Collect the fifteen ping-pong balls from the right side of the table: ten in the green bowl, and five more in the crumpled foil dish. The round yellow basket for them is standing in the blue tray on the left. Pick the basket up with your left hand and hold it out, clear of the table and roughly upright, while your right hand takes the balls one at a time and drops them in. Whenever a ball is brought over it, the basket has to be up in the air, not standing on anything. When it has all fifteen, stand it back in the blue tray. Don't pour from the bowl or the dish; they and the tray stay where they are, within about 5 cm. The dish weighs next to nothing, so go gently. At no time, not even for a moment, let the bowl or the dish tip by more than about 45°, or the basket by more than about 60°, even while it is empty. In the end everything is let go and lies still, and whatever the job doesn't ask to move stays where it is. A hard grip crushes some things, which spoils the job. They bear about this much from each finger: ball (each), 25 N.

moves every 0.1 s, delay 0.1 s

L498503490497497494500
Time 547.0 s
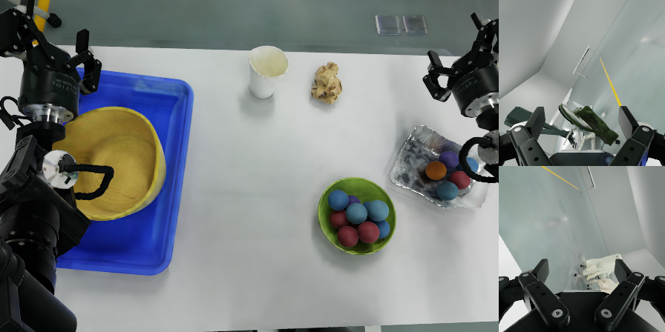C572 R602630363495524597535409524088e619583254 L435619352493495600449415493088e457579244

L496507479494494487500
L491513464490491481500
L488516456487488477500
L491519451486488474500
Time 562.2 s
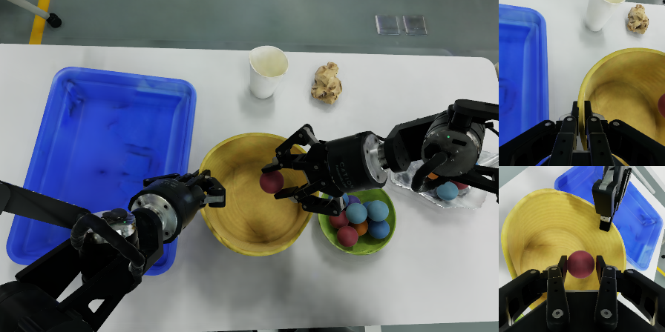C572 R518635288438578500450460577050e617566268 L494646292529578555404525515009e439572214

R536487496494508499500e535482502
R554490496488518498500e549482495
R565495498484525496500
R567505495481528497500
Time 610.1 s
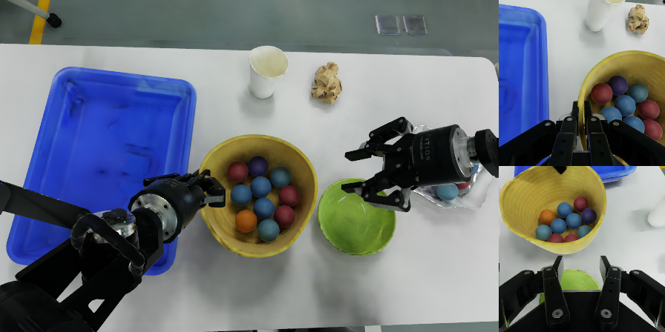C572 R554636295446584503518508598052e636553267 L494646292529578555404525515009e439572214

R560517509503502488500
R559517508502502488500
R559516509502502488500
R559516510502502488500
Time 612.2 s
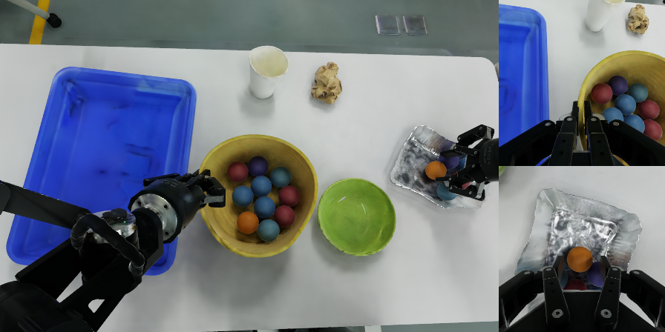C572 R611670309486598514523489597052e638561263 L494646292529578555404525515009e439572214

R497514501499501500495
R497511500499501500495
R497505500500500500490
R498502499500500500490
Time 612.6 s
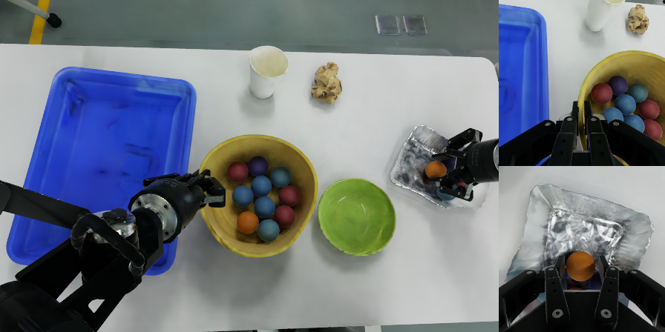C572 R610675309486598514523490597046e635565263 L494646292529578555404525515009e439572214

R500500500500500500490
R500500500500500501494
hold
hold
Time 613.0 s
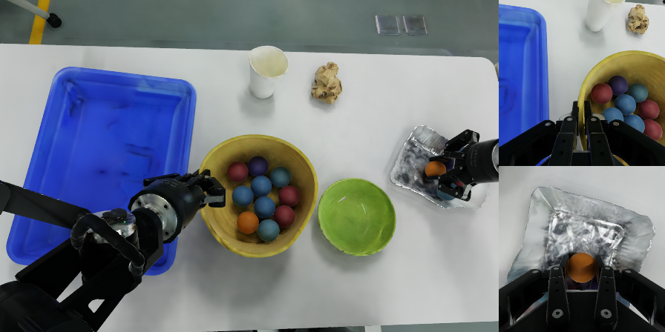C572 R610675309485598514523490597039e636564263 L494646292529578555404525515009e439572214

hold
R502485497500500500507
R505470494
R502452496501500503500
R498443494500500506500
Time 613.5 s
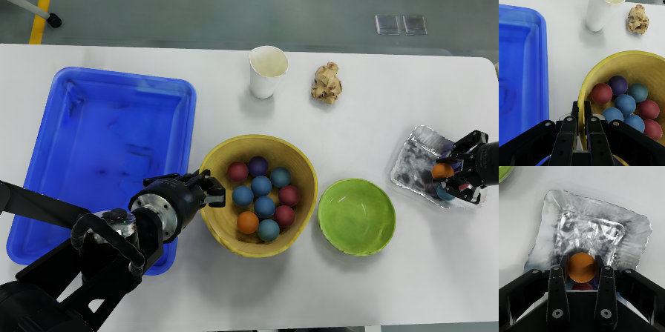C572 R610665305484598512523492597039e641557262 L494646292529578555404525515009e439572214

R476452496500500509500
R456464497500499510500
R442474495499498511500
R441477495499498511500
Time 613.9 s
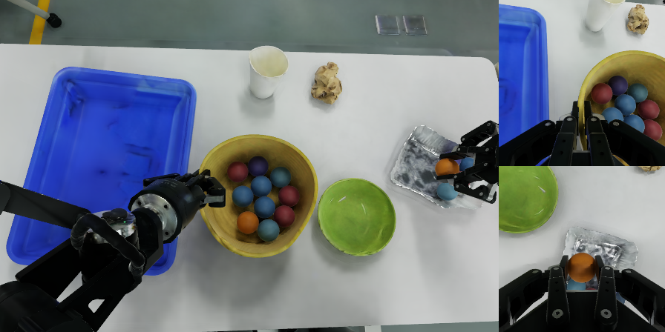C572 R595649302471595510523497597039e646548262 L494646292529578555404525515009e439572214

R439479494499498512500
R438479494499498512500
R439479494498498511500
R438479493498498511500
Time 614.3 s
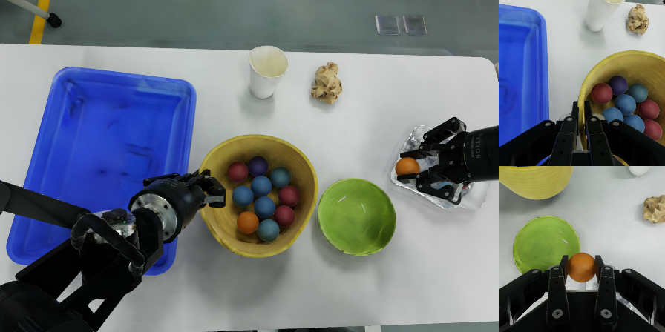C572 R570641298455589506522505598039e642550264 L494646292529578555404525515009e439572214

R438480493499498511500
R437481492499497512500
R437488491498497512500
R437495491498498512500
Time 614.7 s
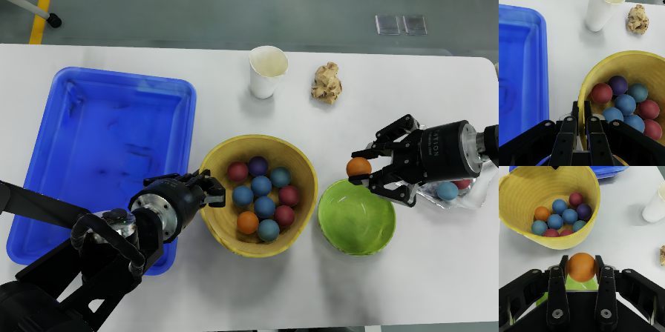C572 R548634295443582503518509598039e634554267 L494646292529578555404525515009e439572214

R439507490498499511500
R442516489498499511500
R455518489498499507500
R466517491499499504500
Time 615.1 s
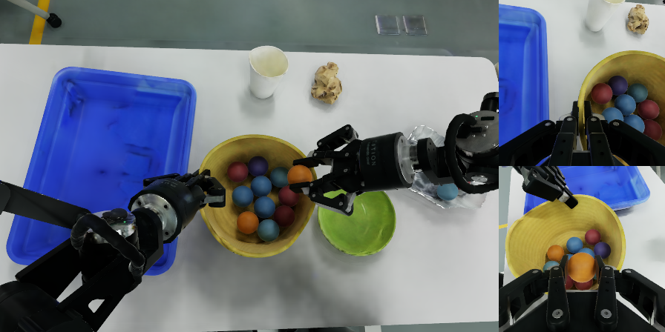C572 R524638291431572500516515598039e621564268 L494646292529578555404525515009e439572214

R482509495
R494503496
hold
hold
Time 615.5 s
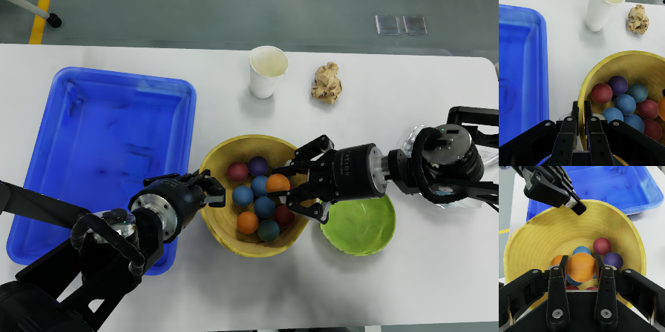C572 R519640290429571499515516598039e615567268 L494646292529578555404525515009e439572214

R500499500500500500514
R500498500500500500509
R514490501501497498500
R529482503502495496500
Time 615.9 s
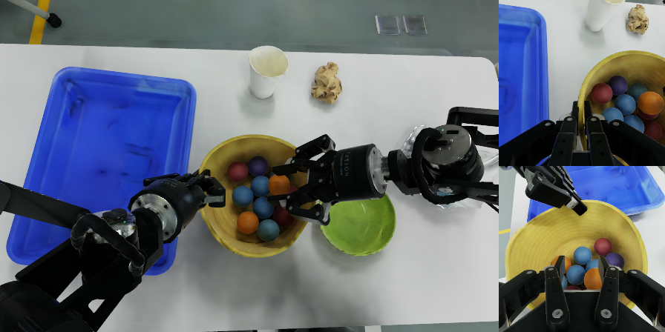C572 R521639288430571497513516598048e618564268 L494646292529578555404525515009e439572214

R545480507507490491500
R555482507510484487500
R559489509511482485500
R560497510512482485500
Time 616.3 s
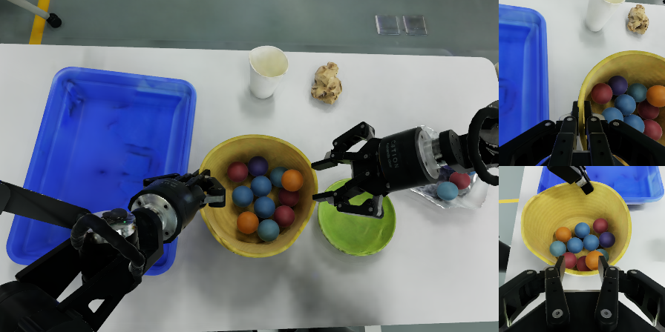C572 R541633290444582493493503600048e627553271 L494646292529578555404525515009e439572214

R559505507511482486500
R558511506510483486500
R557514506510483485500
R556514505511482485500
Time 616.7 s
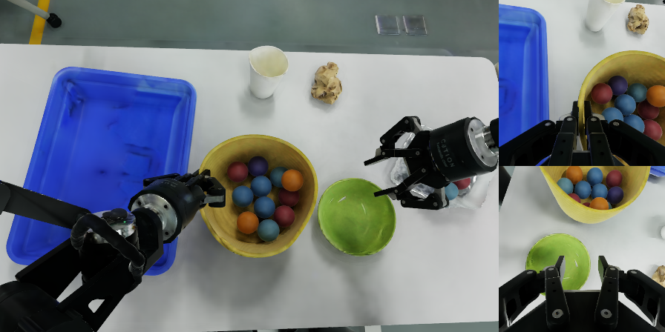C572 R565639292464593495465492593048e633543271 L494646292529578555404525515009e439572214

R556514505510482486500
R556514504510482486500
R556514504510482486500e501485500
R555514504510482486500e499487501
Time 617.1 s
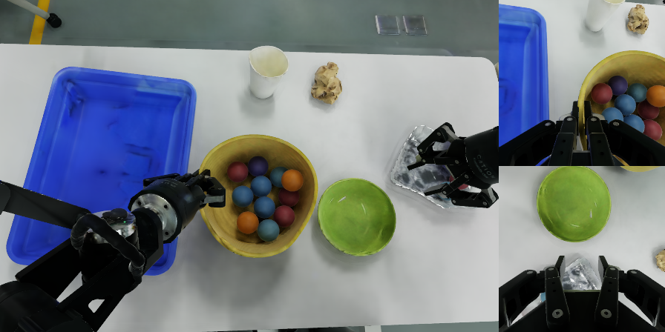C572 R589646293485599503439488578048e635538270 L494646292529578555404525515009e439572214

R555514506510482485500
R554514504509482486500
R551517503509483487500
R549519503509484487500
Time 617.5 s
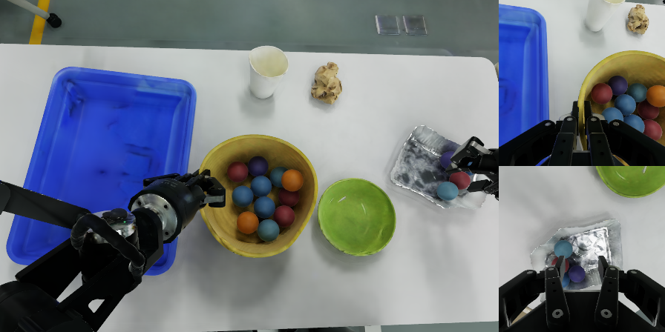C572 R612653297503598518417492556048e636537270 L494646292529578555404525515009e439572214

R535521502506490491500
R521522502503495495500
R508513501501498498500
R502505499
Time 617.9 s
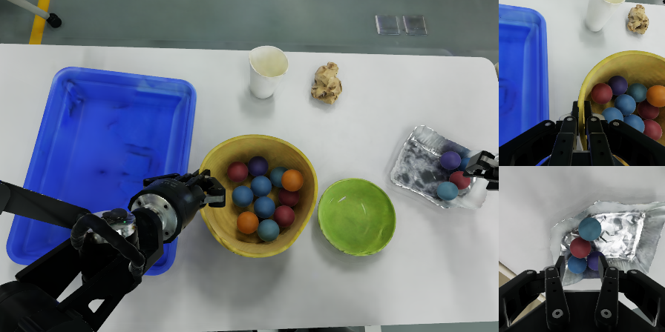C572 R623661297510597524412497547048e636541269 L494646292529578555404525515009e439572214

hold
hold
hold
R500510503
R501521506500500501500
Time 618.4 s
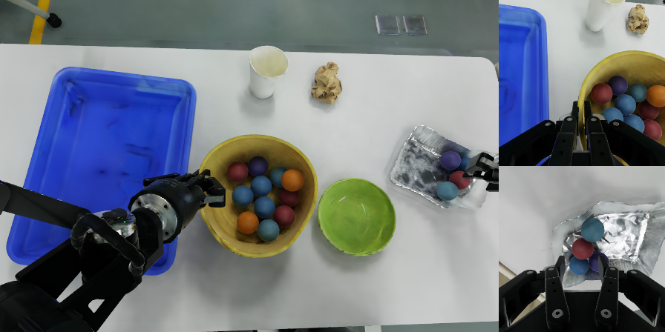C572 R623662299510596525412497547048e635544269 L494646292529578555404525515009e439572214

R500525504
R500525504
R499521503
R499518502
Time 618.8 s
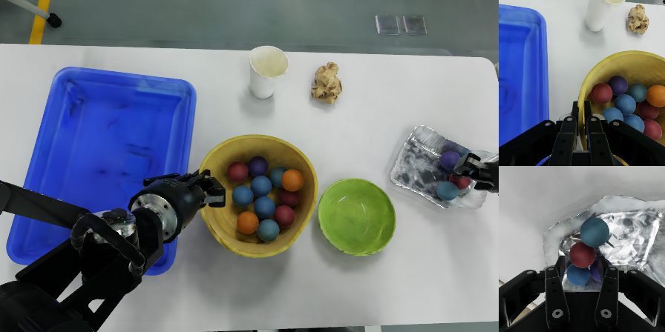C572 R624672301509596525412497547048e632552269 L494646292529578555404525515009e439572214

R499513502499499500495
R499510501499499500495
R499505501500500500490
R499502500500500501492
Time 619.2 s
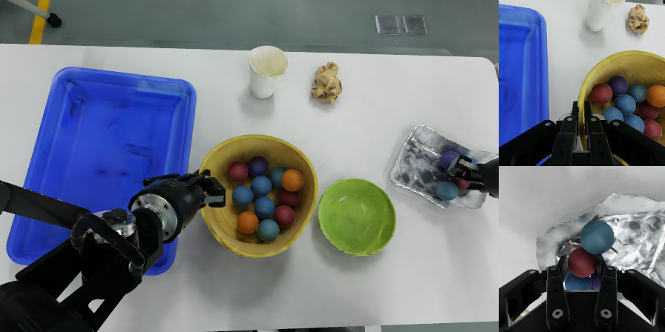C572 R624676301510597524411497546041e630556269 L494646292529578555404525515009e439572214

R499500500500500501495
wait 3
R500500500500500500507
hold
R499485496
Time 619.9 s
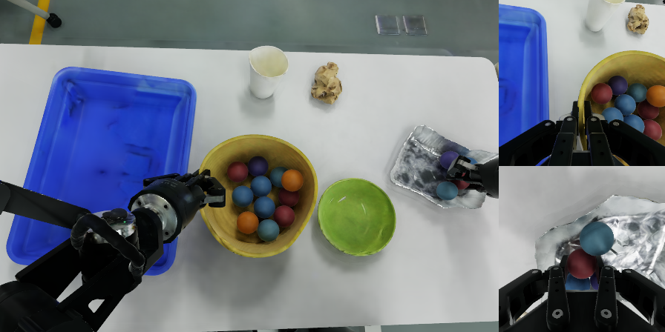C572 R623676302509597524411497546039e631554269 L494646292529578555404525515009e439572214

R499471493
R499452494501500501500
R499442491500500503500
R483444493499500508500
